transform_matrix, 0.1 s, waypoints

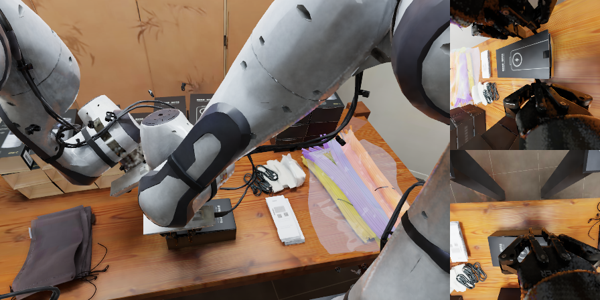R 246 45 68, -15 0 -99, 0 100 0, 30. L 366 52 47, -30 -47 -83, 0 87 -49, 1. Camera -117 6 720, 70 -12 -70, -17 -99 0
right matrix: -0.989 -0.003 -0.150 0.246 -0.003 1.000 -0.001 0.045 0.150 0.000 -0.989 0.068; gripper: 0.030
left matrix: -0.952 0.000 -0.305 0.366 0.149 0.873 -0.465 0.052 0.266 -0.489 -0.831 0.047; gripper: 0.001

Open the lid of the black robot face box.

right matrix: -0.989 0.011 -0.144 0.248 0.011 1.000 0.003 0.044 0.144 0.002 -0.990 0.087
left matrix: -0.948 0.002 -0.319 0.362 0.157 0.874 -0.461 0.052 0.278 -0.487 -0.828 0.046; gripper: 0.000
